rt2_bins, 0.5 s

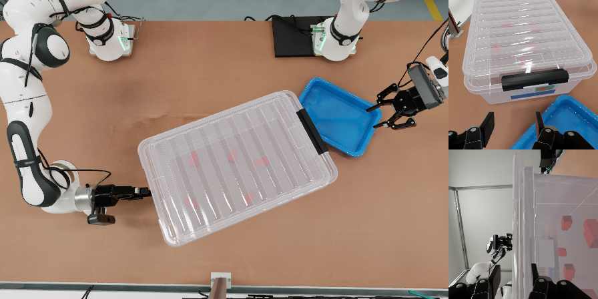R 706 -237 174, -9 99 7, -1 7 -100, 42. L 487 488 290, 15 -69 -71, -98 -22 1, 55. Camera 865 35 1058, -33 -2 -94, -1 100 -2

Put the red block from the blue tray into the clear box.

0 130 103 128 128 128 128 135 128 128 128 128 128 128 94
